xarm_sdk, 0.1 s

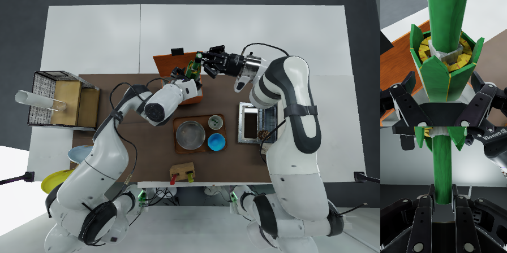R 749 -50 435, 29 96 -6, -95 29 8, 24. L 755 -26 296, 71 -36 -61, -55 -83 -14, 85. Camera 435 -17 874, 9 0 -100, 0 -100 0
right.set_servo_cartesian([748.9, -50.0, 434.9, 125.5, 84.2, -161.4])
right.set_gripper_position(231)
left.set_servo_cartesian([755.4, -26.3, 295.6, -166.7, -51.6, -44.0])
left.set_gripper_position(823)

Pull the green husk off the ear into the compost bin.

right.set_gripper_position(1)
left.set_servo_cartesian([755.9, -26.4, 296.8, -166.0, -51.7, -44.1])
left.set_gripper_position(829)
